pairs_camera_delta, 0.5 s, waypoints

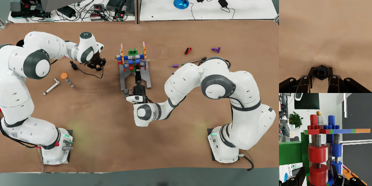R -13 -152 1085, -10 -99 12, 2 -12 -99, 56. L -306 -184 1338, 2 42 91, 96 -27 11, 26. Camera 1172, 0 -39 -92

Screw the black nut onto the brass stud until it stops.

R: position x=-1 y=+0 z=+0 rotation rx=-0.2 ry=-0.5 rz=-0.1 grip=-1 | L: position x=+0 y=-13 z=-31 rotation rx=-1.3 ry=-1.1 rz=-3.0 grip=-26
